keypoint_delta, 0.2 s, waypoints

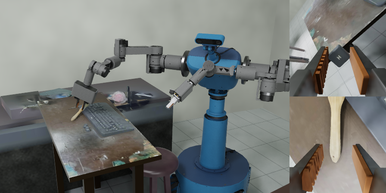R -383 710 1770, -34 92 20, 91 38 -19, 30. L 123 608 1525, -70 64 -30, 12 52 84, 21. Base. Camera 784, 0 34 94, 100 0 0

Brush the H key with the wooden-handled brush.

R512473499507508479501501490 L500500500500498496501502504
